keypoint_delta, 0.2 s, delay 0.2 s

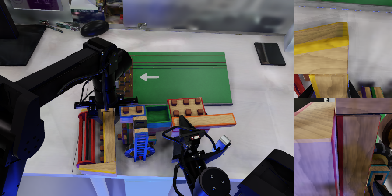R 109 590 318, -26 0 97, -1 100 0, 87. L -83 663 376, 1 99 -17, 99 0 11, 31. Camera 701, 4 82 57, 100 -4 0

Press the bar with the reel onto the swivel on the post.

R497501512499492499501501502 L500500500469500497531500503
